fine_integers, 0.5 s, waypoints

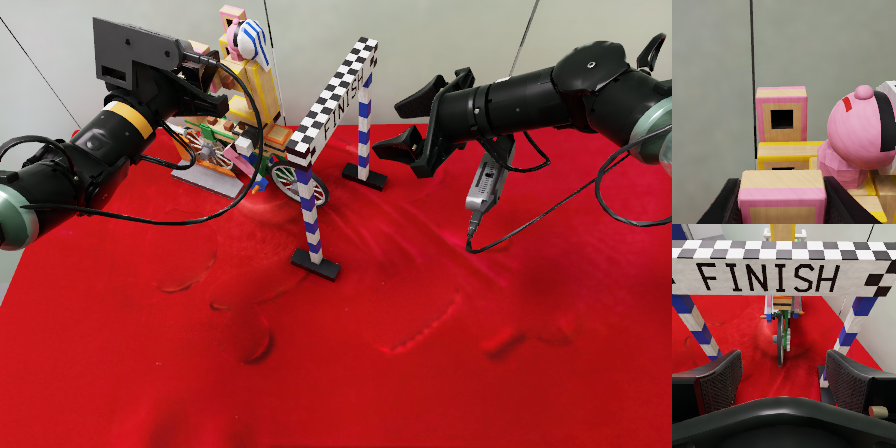R 423 -66 248, 35 74 -57, 90 -43 0, 67. L 495 176 311, 90 -41 -16, -42 -91 -1, 32. Camera 13 -3 693, 52 3 -85, -1 -100 -4
42269,-6638,24787,-20439,-12904,-10694,6676,49491,17636,31146,21589,-4807,18341,3208

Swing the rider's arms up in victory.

42298,-6624,24760,-20444,-12906,-10696,6746,49228,17069,31375,21588,-5213,18485,2998
